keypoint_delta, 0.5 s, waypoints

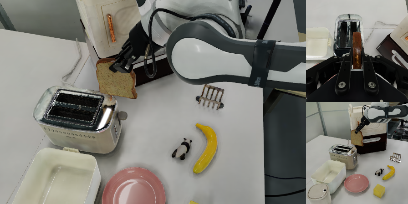R -99 469 449, -63 77 11, 20 2 98, 18. Camera 820, 0 82 58, 100 0 0

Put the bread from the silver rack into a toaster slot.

R352520455503501506501501497
